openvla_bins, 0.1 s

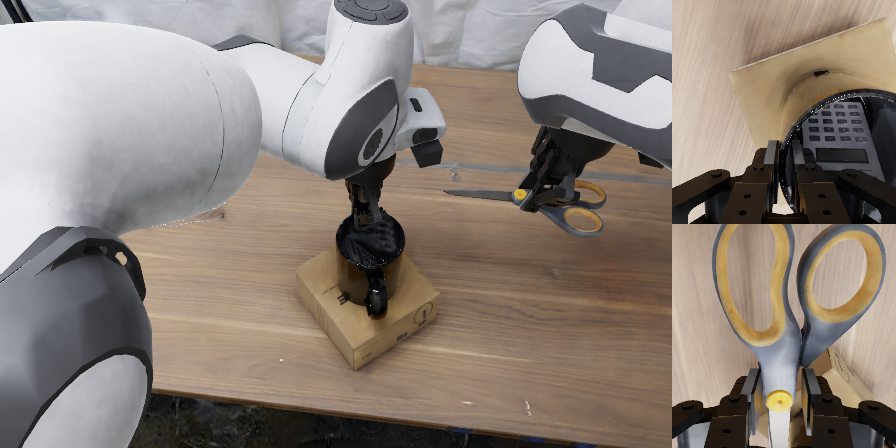R 246 -41 781, -20 53 82, -11 82 -56, 23. L 34 -14 840, 0 57 82, 27 79 -55, 7. Camera 878, 0 -57 -82

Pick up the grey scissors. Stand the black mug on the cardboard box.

128 128 128 128 128 128 1 126 128 128 128 126 129 133
